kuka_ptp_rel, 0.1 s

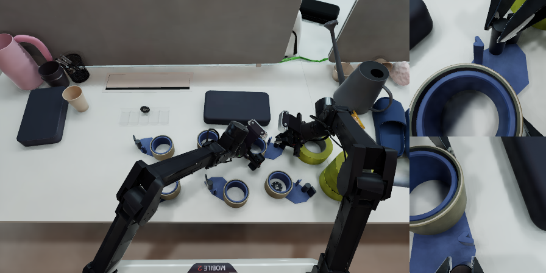R joints -8 125 97 -54 -45 -82, 455 -251 51, 16 69 -71, 97 -25 -2, 19. L joints -46 134 103 -10 6 9, 427 -154 46, 42 -60 -68, -82 -57 0, 88. Camera -8 -1 849, 51 2 -86, 0 -100 -2

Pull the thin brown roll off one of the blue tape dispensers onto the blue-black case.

R: PTP_REL {A1 -0.01, A2 -0.10, A3 -0.17, A4 0.05, A5 0.00, A6 -0.02}
R: GRIP(7.5)
L: PTP_REL {A1 -0.04, A2 0.25, A3 0.43, A4 -0.14, A5 -0.03, A6 -0.01}
